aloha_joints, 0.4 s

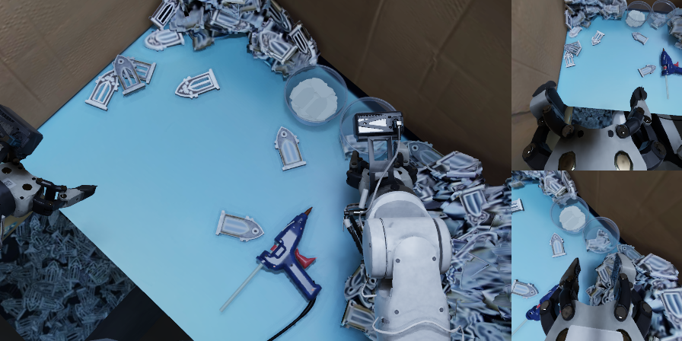R joints -61 -80 65 -91 -78 1 58, 563 -88 133, 71 26 -66, 40 -91 7, 60. L joints 110 -81 -123 -133 51 -30 -61, 348 351 208, 77 -21 -60, -26 -97 0, 120. Camera 202 -20 1022, 28 11 -95, 37 -93 0
[1.922, -1.406, -2.145, -2.321, 0.893, -0.531, -1.070, 1.00, -1.057, -1.396, 1.136, -1.585, -1.356, 0.016, 1.009, 0.50]

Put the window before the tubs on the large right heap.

[1.922, -1.406, -2.145, -2.321, 0.893, -0.531, -1.070, 1.00, -0.999, -1.466, 1.059, -1.462, -1.382, -0.003, 0.977, 0.50]
